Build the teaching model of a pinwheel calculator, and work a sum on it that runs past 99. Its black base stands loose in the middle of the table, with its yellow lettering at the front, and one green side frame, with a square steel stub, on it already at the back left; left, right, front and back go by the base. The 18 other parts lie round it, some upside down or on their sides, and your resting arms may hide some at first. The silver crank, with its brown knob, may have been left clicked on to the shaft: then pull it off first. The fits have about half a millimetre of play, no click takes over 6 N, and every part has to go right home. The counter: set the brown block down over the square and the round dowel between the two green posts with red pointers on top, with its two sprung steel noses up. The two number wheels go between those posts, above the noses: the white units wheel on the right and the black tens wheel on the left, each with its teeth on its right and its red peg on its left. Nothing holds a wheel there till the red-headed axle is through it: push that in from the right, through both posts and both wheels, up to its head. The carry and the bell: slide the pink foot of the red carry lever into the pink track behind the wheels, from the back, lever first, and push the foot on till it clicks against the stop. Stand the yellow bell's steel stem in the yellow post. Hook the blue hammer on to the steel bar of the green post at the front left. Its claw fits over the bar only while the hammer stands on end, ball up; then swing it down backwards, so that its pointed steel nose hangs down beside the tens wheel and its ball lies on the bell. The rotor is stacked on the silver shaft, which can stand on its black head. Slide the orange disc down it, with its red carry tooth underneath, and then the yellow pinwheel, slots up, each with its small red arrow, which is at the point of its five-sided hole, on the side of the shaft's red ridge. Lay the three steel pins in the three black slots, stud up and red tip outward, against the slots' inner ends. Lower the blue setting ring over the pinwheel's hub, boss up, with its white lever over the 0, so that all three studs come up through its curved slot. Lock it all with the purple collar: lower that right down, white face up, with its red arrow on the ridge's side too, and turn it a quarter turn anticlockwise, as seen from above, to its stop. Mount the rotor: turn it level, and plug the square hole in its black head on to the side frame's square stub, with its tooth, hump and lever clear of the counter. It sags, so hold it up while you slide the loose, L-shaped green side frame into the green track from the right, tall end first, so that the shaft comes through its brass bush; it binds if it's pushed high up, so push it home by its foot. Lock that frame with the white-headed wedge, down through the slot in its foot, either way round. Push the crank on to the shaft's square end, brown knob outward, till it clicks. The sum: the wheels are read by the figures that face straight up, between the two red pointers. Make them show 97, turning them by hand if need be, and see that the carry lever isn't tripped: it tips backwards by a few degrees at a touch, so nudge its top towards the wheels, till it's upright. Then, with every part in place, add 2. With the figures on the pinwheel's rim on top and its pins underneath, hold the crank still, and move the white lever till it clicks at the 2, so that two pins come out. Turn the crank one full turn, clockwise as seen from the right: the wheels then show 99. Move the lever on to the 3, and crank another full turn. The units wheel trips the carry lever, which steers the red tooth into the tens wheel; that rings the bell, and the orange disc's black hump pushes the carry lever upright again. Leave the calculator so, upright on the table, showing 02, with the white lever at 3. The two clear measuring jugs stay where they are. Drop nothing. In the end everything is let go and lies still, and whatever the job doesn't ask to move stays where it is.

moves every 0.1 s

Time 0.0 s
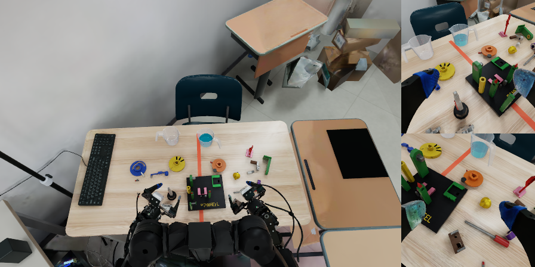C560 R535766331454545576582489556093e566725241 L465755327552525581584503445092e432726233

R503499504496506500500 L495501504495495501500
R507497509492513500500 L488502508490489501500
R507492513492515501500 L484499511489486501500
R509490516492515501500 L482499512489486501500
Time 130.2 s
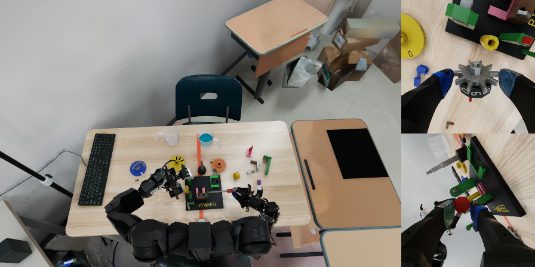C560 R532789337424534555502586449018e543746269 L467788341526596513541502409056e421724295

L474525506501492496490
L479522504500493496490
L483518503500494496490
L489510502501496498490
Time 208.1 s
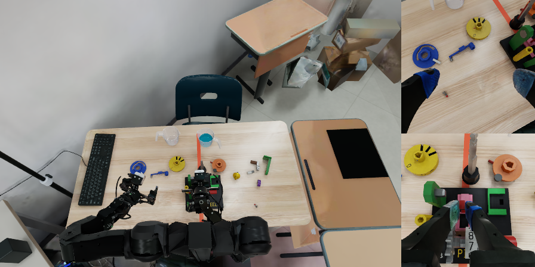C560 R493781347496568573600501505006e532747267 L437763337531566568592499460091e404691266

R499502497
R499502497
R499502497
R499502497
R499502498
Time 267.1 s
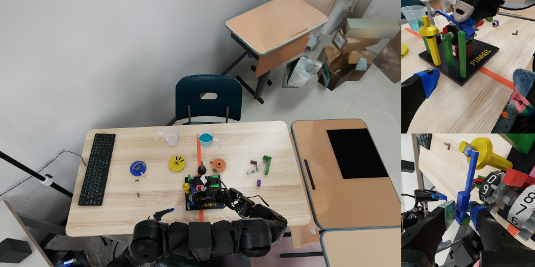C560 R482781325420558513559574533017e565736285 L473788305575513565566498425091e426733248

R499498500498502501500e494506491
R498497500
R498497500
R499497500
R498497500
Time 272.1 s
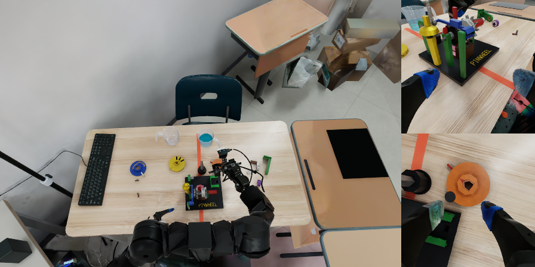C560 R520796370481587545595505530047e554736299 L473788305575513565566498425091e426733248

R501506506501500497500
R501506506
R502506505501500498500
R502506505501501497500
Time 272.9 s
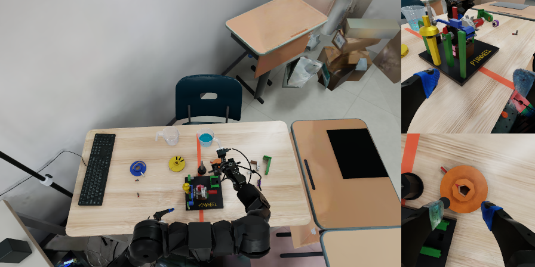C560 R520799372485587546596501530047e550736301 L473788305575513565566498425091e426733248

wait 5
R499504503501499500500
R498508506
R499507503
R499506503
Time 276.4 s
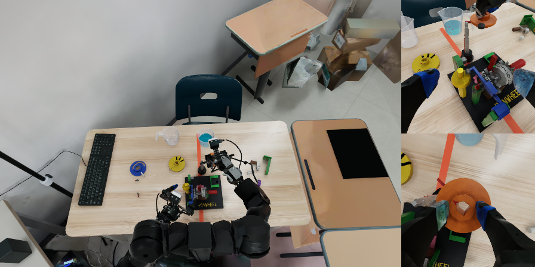C560 R510777374486587548597502525033e550733305 L480770332547532583587498451091e431734245

R482467497501503500490
R477472495502503501490
R473478494502502502490e482502504
R475483494500502501490e481502503
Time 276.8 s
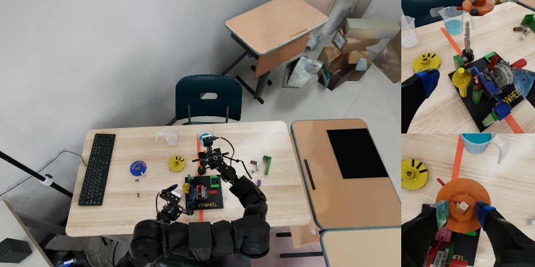C560 R502767372489586550598501521033e546732308 L480771332546532583588499452091e431734245

R480487496500503502490
R488498497
R493505500
R495510499500502500490
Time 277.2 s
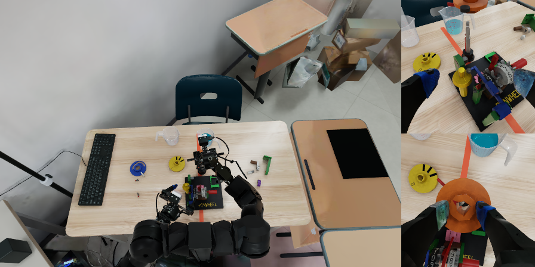C560 R497765372489585551598502518033e543732308 L480771332546532583588499452091e431734245

R496510499
R496509498
R497508499
R497508499e492507493
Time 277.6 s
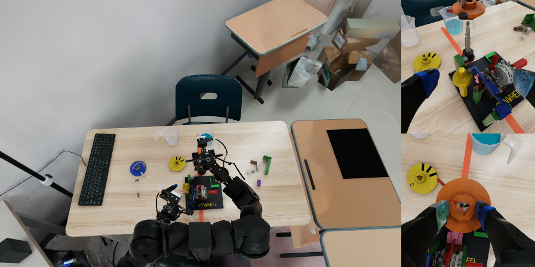C560 R496769372490585551598502517033e541733307 L480771332546532583588499452091e431734245

R497508499500502500490e491507493
R497506498
R499502500
hold
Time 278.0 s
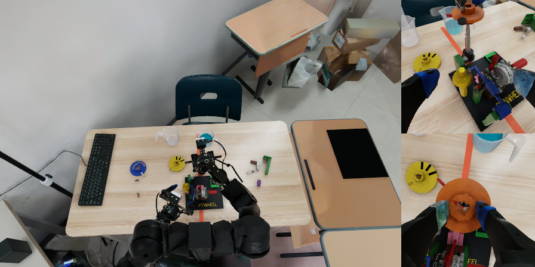C560 R495770371490586551599502517033e539735306 L480771332546532583588499452091e431734245

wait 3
R500500500500500500490
R500501500
R499503500
R499506500
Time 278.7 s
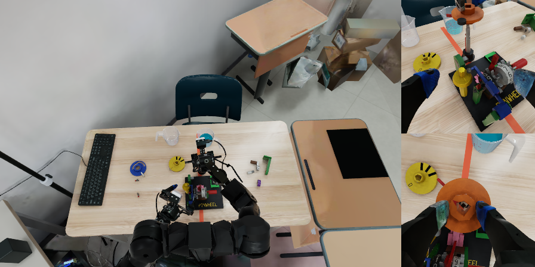C560 R495771372490585551599502516033e539735306 L480771332546532583588499452091e431734245

R500508499
R500507499
R499506499
R499507499
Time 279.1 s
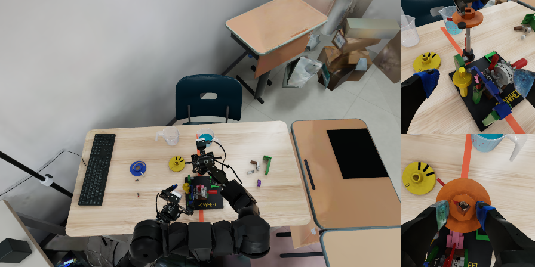C560 R495773372491585552599501516033e538735305 L480771332546532583588499452091e431734245

R500506499
R500507499
R499507500
R499507499
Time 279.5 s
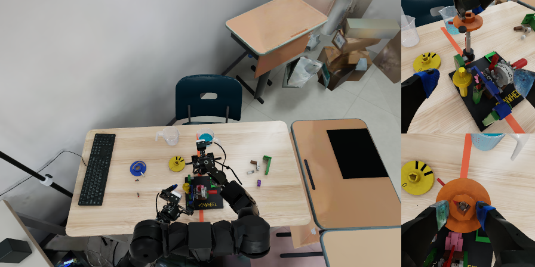C560 R496776372491585552599501516033e538736304 L480771332546532583588499452091e431734245

R499506499
R499507499
R500507499
R500507499
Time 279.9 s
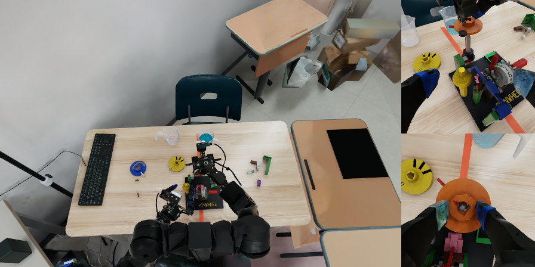C560 R496778372491585551599501516033e537736304 L480771332546532583588499452091e431734245

R499507500
R499506499
R500506499
R499507500
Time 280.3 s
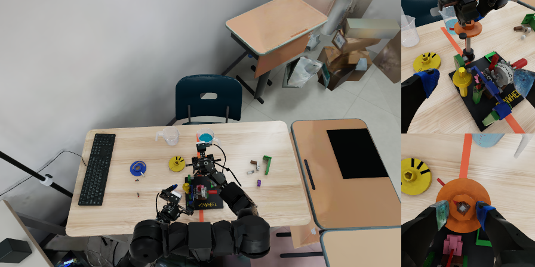C560 R496780372491585552599501516033e537737303 L480771332546532583588499452091e431734245

R499507499
R499507498
R500507500
R500506499
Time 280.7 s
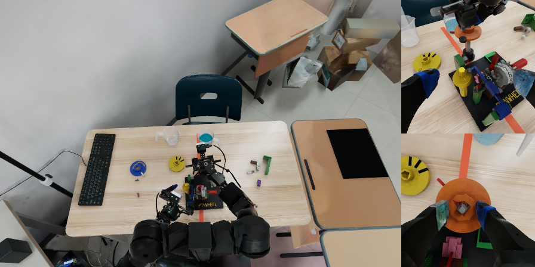C560 R496783372491585552599501516033e536737303 L480771332546532583588499452091e431734245

R500506499
R499507500
R500507499
R499508498
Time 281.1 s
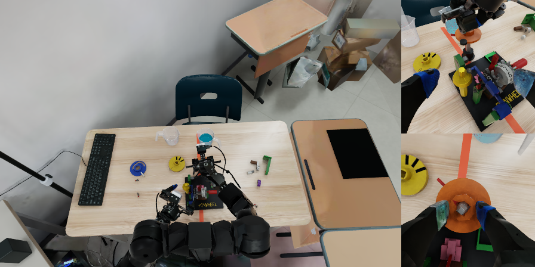C560 R496785372491585552599501516033e536737303 L480771332546532583588499452091e431734245

R499507499
R499507498
R499507498
R499508499
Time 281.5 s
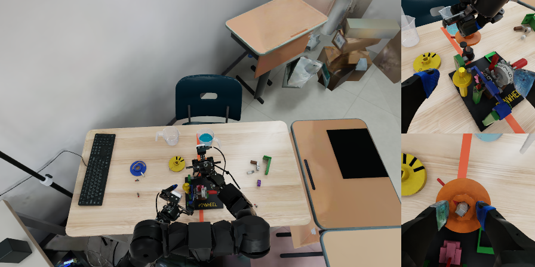C560 R496788372491585552599501516033e535738302 L480771332546532583588499452091e431734245

R499507499
R499507498
R499507498
R499507498
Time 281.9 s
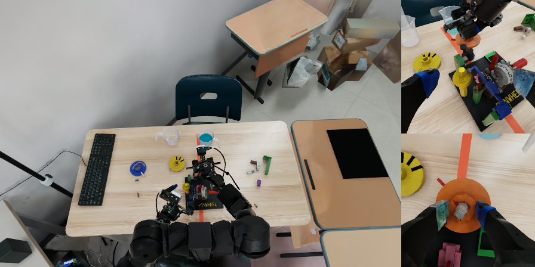C560 R496789372491585552599501516033e534738302 L480771332546532583588499452091e431734245

R499508498e502498503
R500510497e502498503
R501510496
R500500500500500500490
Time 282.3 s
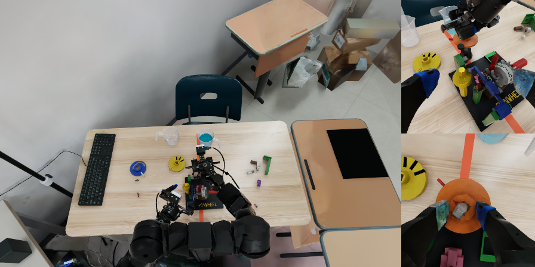C560 R494790374490584554599502516033e534737303 L480771332546532583588499452091e431734245

R500500500
hold
hold
R501499500500495500490
R501497501500491500490
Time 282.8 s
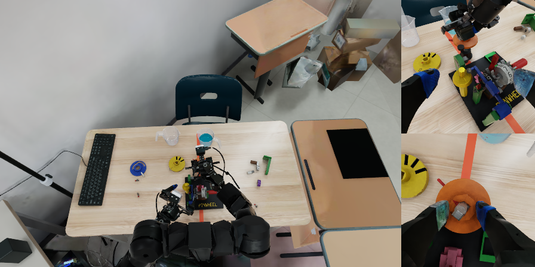C560 R494790373488584553598502520033e534737303 L480771332546532583588499452091e431734245

R500497502499490500490
R500498501499491499490
R500497502500495500490
R501498501
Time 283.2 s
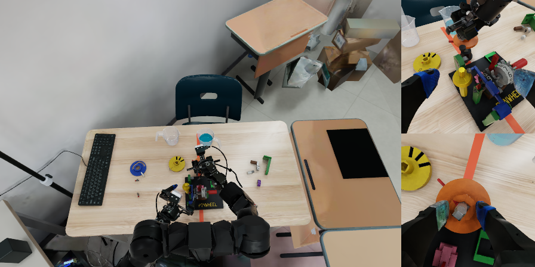C560 R494790373483584551596502529033e536737304 L480771332546532583588499452091e431734245

R501499502
R500499501
hold
R500498501
R501499501
R501499502
hold
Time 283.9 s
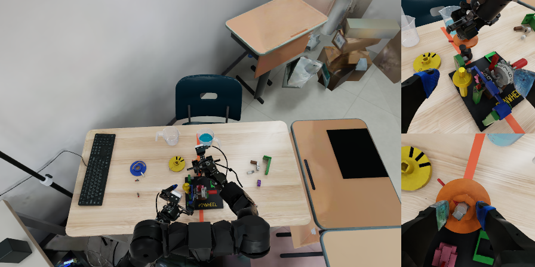C560 R494790373483585551596502529033e537736304 L480771332546532583588499452091e431734245

hold
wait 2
R499500499500494499490
R498501497500488499490
R499502498500491499490
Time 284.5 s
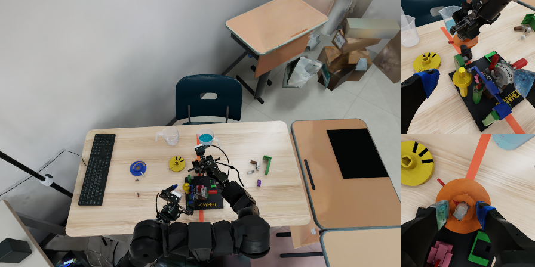C560 R494790373479585549592501538033e538736304 L480771332546532583588499452091e431734245

R500503498500496500490
R499503499
R499504499
R499504499
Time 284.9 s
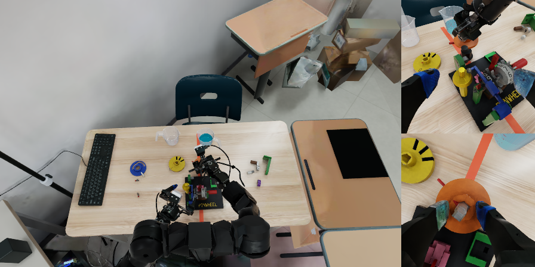C560 R494791373478585548592501540033e538736304 L480771332546532583588499452091e431734245

R499503499
R499502499
hold
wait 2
R500503499500498500490
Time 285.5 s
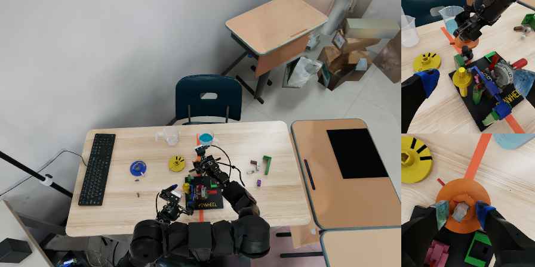C560 R494791373478585548591501541033e538736304 L480771332546532583588499452091e431734245

R500506499500496500490
R500506499500497500490
R500506499500497500490
R500507500500496500490
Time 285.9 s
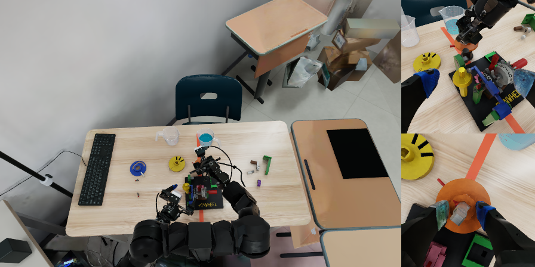C560 R494793372475584548590501545033e538736304 L480771332546532583588499452091e431734245

R501506500500496500490
R502506500500496499490
R500506500500496500490
R501506500500497500490
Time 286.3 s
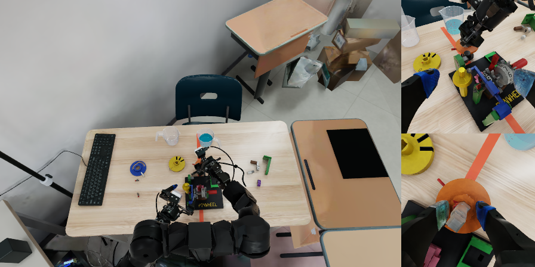C560 R495796372473584546586501550033e538735305 L480771332546532583588499452091e431734245

R502506500500497499490
R500506500500496500490e501495506
R500505500500496500490e501495506
R500503500
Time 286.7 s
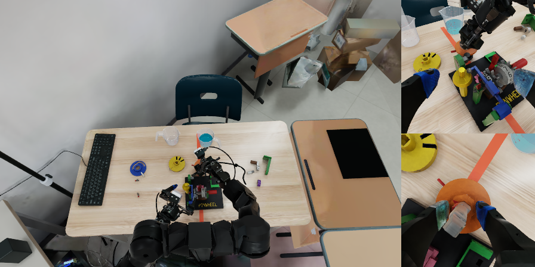C560 R494798372470584545583501555033e538734307 L480771332546532583588499452091e431734245

R502502500
R502502499
R501502499
R501502499
R502502499
R502502499
R501502499
hold
R499500500500500500514
